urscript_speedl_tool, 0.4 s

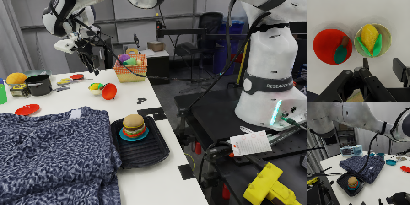R -301 300 916, 12 98 18, -74 -3 67, 44. Camera 416, -2 46 89, 100 5 0

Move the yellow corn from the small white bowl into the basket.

speedl(in_tool([0.000, 0.000, -0.002, 0.01, 0.01, 0.00]), a=5)
rq_move(125)
